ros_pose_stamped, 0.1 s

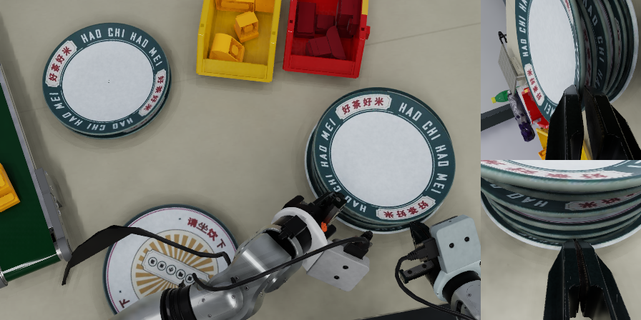R 289 -265 50, 85 24 -47, 28 -96 0, 0. L 317 -152 118, 52 -64 -57, -37 44 -82, 6. Camera 79 -9 914, 36 -3 -93, -10 -100 0
right_pose: {position: {x: 0.2889, y: -0.2650, z: 0.0504}, orientation: {x: -0.850, y: -0.123, z: -0.508, w: 0.071}}
right_gripper: {position: 0.0000}
left_pose: {position: {x: 0.3167, y: -0.1523, z: 0.1182}, orientation: {x: -0.299, y: 0.835, z: -0.436, w: 0.153}}
left_gripper: {position: 0.0055}

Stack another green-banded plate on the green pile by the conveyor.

right_pose: {position: {x: 0.2879, y: -0.2635, z: 0.0475}, orientation: {x: -0.853, y: -0.119, z: -0.503, w: 0.076}}
right_gripper: {position: 0.0001}
left_pose: {position: {x: 0.3183, y: -0.1501, z: 0.1310}, orientation: {x: -0.300, y: 0.824, z: -0.452, w: 0.162}}
left_gripper: {position: 0.0000}
